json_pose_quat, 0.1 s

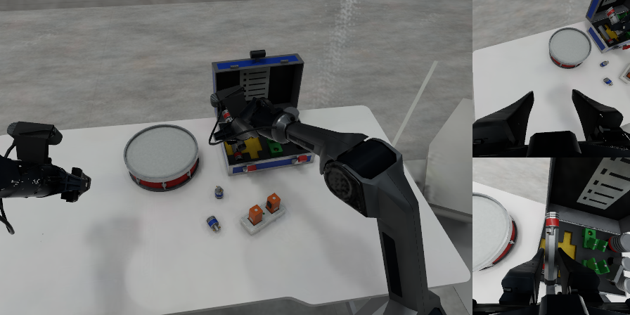R 507 -59 104, 59 11 -80, 28 -96 8, 22. L 300 293 206, 57 -13 -81, -21 -98 0, 69. Camera -107 13 723, 65 -8 -76, -10 -99 2
{"right": {"position": [0.507, -0.059, 0.104], "rotation": [0.008, -0.938, -0.148, -0.314], "gripper": 0.022}, "left": {"position": [0.300, 0.293, 0.206], "rotation": [0.034, 0.947, -0.103, 0.302], "gripper": 0.069}}

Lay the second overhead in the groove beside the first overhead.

{"right": {"position": [0.513, -0.087, 0.096], "rotation": [0.004, -0.959, -0.097, -0.265], "gripper": 0.000}, "left": {"gripper": 0.070}}
